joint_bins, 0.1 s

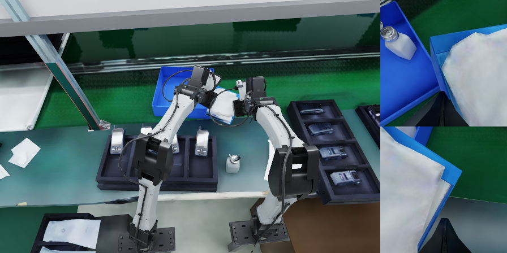R joints -1 98 81 -33 -3 -8, 463 -205 177, 64 4 -76, 13 -99 5, 0. L joints -28 124 120 -42 7 11, 509 -78 198, 55 -42 -72, -64 -77 -4, 0. Camera -109 39 889, 56 -3 -83, -8 -100 -2

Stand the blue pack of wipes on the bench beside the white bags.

123 122 121 130 126 126 0 124 131 131 128 127 127 0
